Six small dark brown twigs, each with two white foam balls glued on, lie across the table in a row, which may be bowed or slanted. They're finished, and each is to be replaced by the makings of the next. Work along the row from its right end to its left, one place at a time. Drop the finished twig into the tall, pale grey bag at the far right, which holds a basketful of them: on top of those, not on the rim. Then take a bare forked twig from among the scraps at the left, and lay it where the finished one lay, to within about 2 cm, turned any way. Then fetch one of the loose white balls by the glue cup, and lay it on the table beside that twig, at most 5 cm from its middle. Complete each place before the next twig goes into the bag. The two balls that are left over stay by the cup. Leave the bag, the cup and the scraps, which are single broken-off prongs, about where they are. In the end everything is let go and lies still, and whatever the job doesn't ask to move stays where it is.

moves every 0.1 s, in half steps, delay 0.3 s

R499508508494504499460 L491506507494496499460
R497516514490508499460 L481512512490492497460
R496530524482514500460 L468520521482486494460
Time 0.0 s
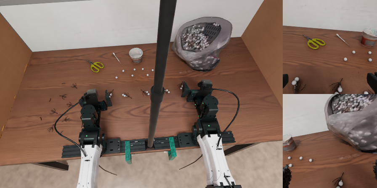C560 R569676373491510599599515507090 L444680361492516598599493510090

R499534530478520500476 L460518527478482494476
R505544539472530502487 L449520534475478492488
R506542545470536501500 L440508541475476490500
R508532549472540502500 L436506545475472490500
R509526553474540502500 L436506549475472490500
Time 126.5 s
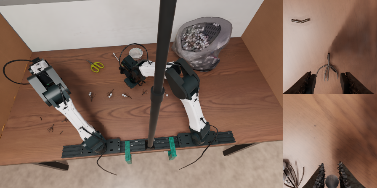C560 R486713394474593526570500571012 L374712380486599502516500599027

R572486460498508500500
R570492460498508500500
R561510465500508500500
R549520472
R540524477
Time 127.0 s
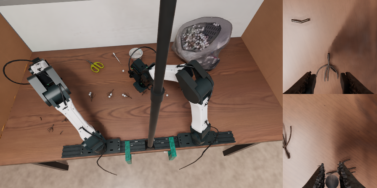C560 R500712385478595524572499569012 L374712380486599502516500599027

R529512484
R519508492
R512506497
R514510495
R517512493
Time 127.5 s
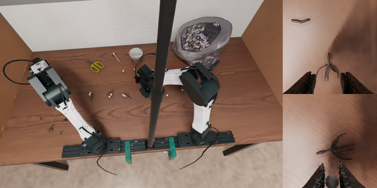C560 R508717380480595523574499568012 L374712380486599502516500599027

R517512493
R515514493
R515518491
R517518491
R517516491
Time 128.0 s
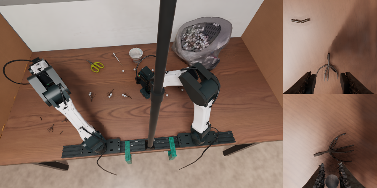C560 R508720380478594525574499567012 L374712380486599502516500599027

R515514491
R515512493
R515512491
R515512491
R515512493
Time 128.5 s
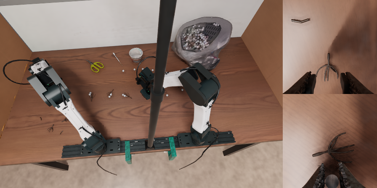C560 R508721380478594526574499567012 L374712380486599502516500599027

R510508495
R504502498
hold
hold
R502500498498500500515
R502500498498500498515
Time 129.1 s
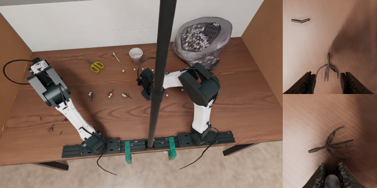C560 R510722379478594525574499567012 L374712380486599502516500599027

R500500496498500500509
R498500496
R498500496
R498500496
R498496496
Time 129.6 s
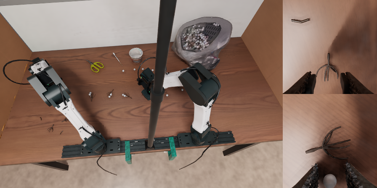C560 R510722380479594525575499566027 L374712380486599502516500599027

R498492498
R496480500
R492470503
R481450510
R468434517506500505500
R440424523509492509500
R416422523513484513500
R402440514513476513500
R401460503509472509500
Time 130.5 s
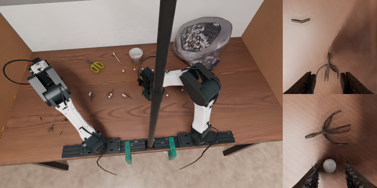C560 R512720377484597519575499566027 L374712380486599502516500599027

R404484496506470505500
R407498490504468504500
R432496496502476504500
R440504499504480504500
R444510501504484504500
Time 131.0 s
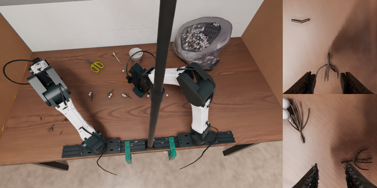C560 R496713378478595520565499576027 L374712380486599502516500599027

R442516499504484504500
R452508502503488506500
R461504507505492506500
R467506509505494506500
R467510507505494506500
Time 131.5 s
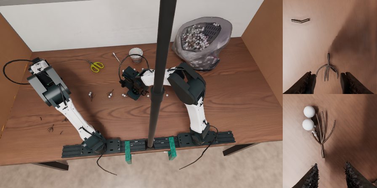C560 R489717375477596516557499582027 L374712380486599502516500599027

R471512506503496506500
R476510504504496504500
R478512500502496504500
R478516500
R480514498
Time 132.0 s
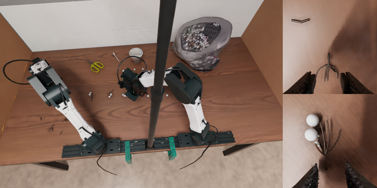C560 R486720376475595517556499583027 L374712380486599502516500599027

R482510496
R484504497
R484504497
R484504497
R484504497
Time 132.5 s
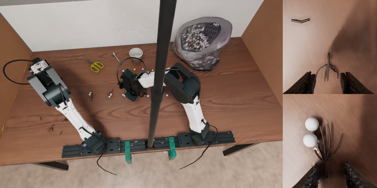C560 R485722377475595518556499583027 L374712380486599502516500599027

R488504497
R492504497
R494504499
R496504500
R496504500
hold
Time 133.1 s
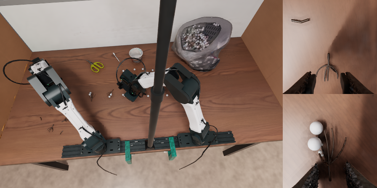C560 R484722376473595518555500584027 L374712380486599502516500599027

hold
R502504498
R504502498
R504504498
R502502498
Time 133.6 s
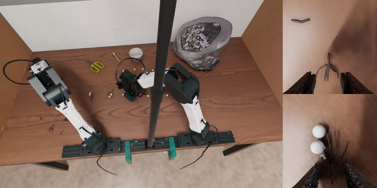C560 R483722376473594518555500584027 L374712380486599502516500599027

R504502498
R502502498
R502502498
R502502498500500498495
R502502498500500498495
R504502500500500498490
R506502503500500498490
R506502505500502498491
R508502505502502498493
R506502505500502498494
R508502503500502498495
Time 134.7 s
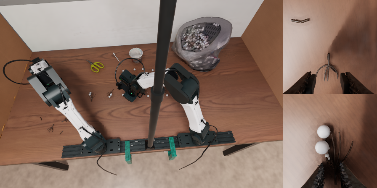C560 R482722376472594517553501585013 L374712380486599502516500599027

R508502505
R508502505
R508502505
R508502505
R506498505502502498505
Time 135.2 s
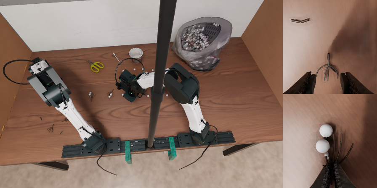C560 R482722375472594516553501585002 L374712380486599502516500599027

R504494502
R504482504
R503470506
R509450513
R513430517
R504432518505500506500
R490434523509500513500
R476436524511500517500
R476436522511500517500
R476436524511500517500
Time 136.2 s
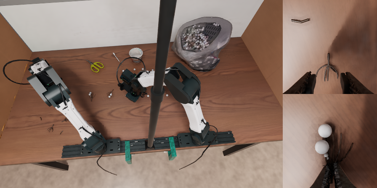C560 R488722374480597513554500584002 L374712380486599502516500599027

R476436522511500517500
R476442520509500517500
R481456514507500513500
R489480507501500506500
R496498502
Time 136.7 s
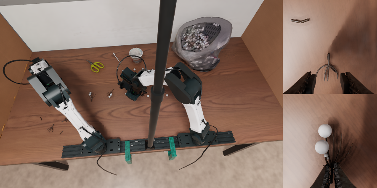C560 R487718376477596515554499584002 L374712380486599502516500599027

R498502498
R498504498
R498504496
R498504496
R500506496
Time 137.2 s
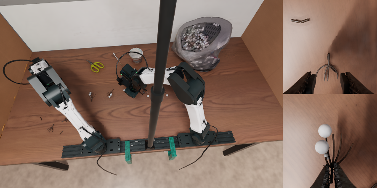C560 R485713378474595518554499584002 L374712380486599502516500599027

R500506498
R500506498
R500504498
R502506498
R502506498
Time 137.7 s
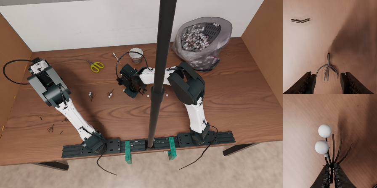C560 R485713377473595518554500584002 L374712380486599502516500599027

R510498505500502500500
R519492512502506500500
R532478521502510502500
R542468526504514502500
R553452533506516505500
R561442535505518506500
R552458525504514504500
R554462523504516502500
R557462519502516502500
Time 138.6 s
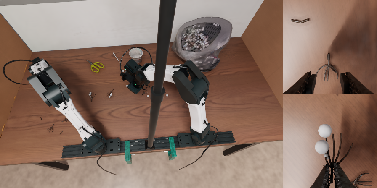C560 R490708384473594521560499580002 L374712380486599502516500599027

R566454528504520504500
R569446534506522505500
R567446532506520505500
R563446534506520505500
R546454528506516505500
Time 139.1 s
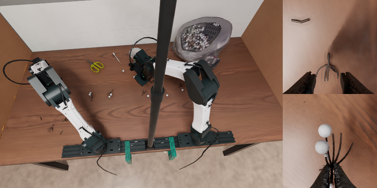C560 R501699392473592527569499572002 L374712380486599502516500599027

R541446532507516507500
R545438536509518509500
R554428543511520509500
R541438536509516507500
R539438534509516507500
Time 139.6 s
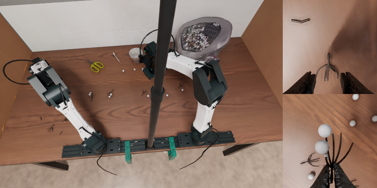C560 R513692398476592531577499563002 L374712380486599502516500599027

R545440534509518507500
R557432541511520507500
R543440534511516507500
R541438534511516507500
R545436532509518507500
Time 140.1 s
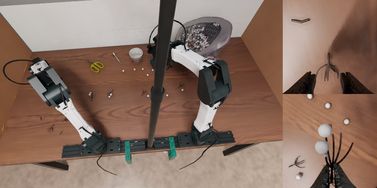C560 R523683406478590537584499554002 L374712380486599502516500599027

R555430541511522507500
R543444534510518505500
R543450532508518505500
R549454534506518505500
R545464532506516503500
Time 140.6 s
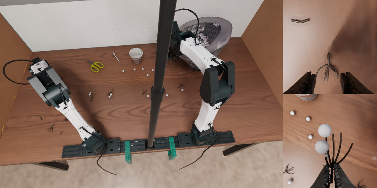C560 R533673414480587544590499543002 L374712380486599502516500599027

R549476536506518503500
R551484537502518502500
R564486546502522502500
R570486548504522502500
R572492548504522502500
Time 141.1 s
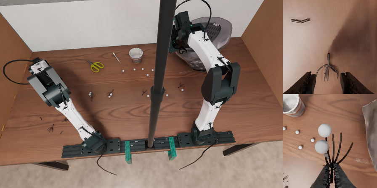C560 R543663420483584551594498534002 L374712380486599502516500599027

R572498546504522502500
R572506544504522502500
R572512544504522502500
R572516548506522503500
R572518548506522503500
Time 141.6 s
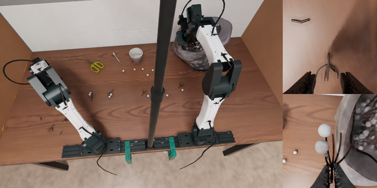C560 R558659430490582556598498520002 L374712380486599502516500599027

R572520546506522503500
R574520547506522503500
R576520547506522503500
R576520547506522501500
R551516533504516500500
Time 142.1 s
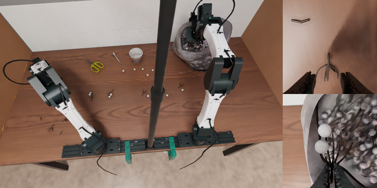C560 R573662439497580561600499506002 L374712380486599502516500599027

R546514528504516500500 L492518499
R546510530504516500500 L486534501
R551510533506516501500 L486546499
R540514522504514500500 L495548492494500495500
R533516517502512500500 L505554488491502493500
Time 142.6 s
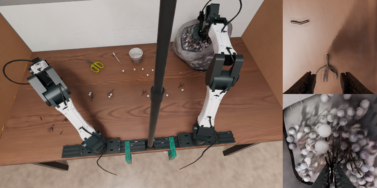C560 R585664446502577563600500497002 L373712380485599504516499599027

R529512517502512500500 L507556491491502493500
R530514519500512498500 L507554491493502493500
R531514517500512498500 L507552491493502493500
R529512515502510498500 L509550489491502493500
R527510514502510498500 L507550491491502493500
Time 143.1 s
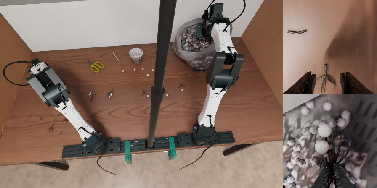C560 R591665449505576565600501491002 L371714381484598505515497599027

R527510514502510498500 L507550491493502493500
R527514514500510500500 L507550491493502493500
R521512512500510500500 L509544489493502493500
R517510508500508500500 L509542489493502493500
R512508505500508498500 L507540489493502493500
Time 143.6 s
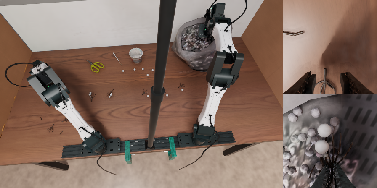C560 R594666452507575566599500488002 L371717381484599505515497599027

R512508505500506498500 L507538491493502493500
R512508505500506498500 L507536491493502493500
R510508505500506500500 L507536491493502493500
R510508503 L507530493494502495500
R508508503 L504516496
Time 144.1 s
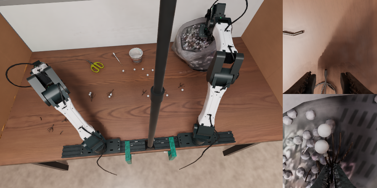C560 R595666452508575566599500487002 L371718381484599505515498599027

R506502503 L502506498
R502500500
hold
hold
hold
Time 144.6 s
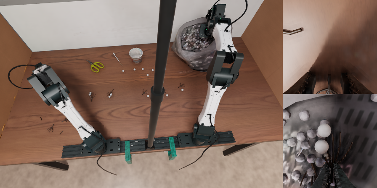C560 R597667453510575565599500484002 L372722380486599502515500599027

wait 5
R498500500500500500531 L502504498498500500495
R498500500500500500532 L502504498498500500495
R498500500500500500518 L502504498498500500490
L502504496498500500490
L502504496498500500491
L502504496498500500493
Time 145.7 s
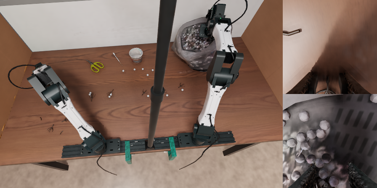C560 R597667453510575566599500484032 L372722380486599503515499599022

L502504496498500498494
L502502498498500498495
hold
hold
hold
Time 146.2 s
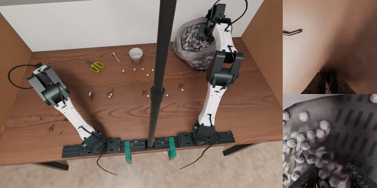C560 R597667453510575566599500484033 L372722380486599503515500599003

hold
R500496500 L500498502
R500492500 L498494504
R498480502 L498482504
R498468504 L497470506
R490452505 L507450507
R480450502 L511432511506500505500
R484468503 L502432518509500507500
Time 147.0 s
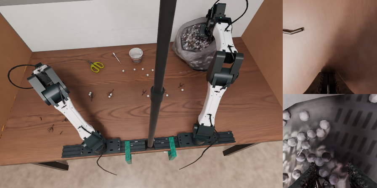C560 R597666452510575565599500484033 L373722379487599501515501599002

R485486507 L494432524513498511500
R488504505 L487432529515500513500
R490510503 L487432529515500513500
R490508503 L487432529515500513500
R490506503 L487432529515500513500
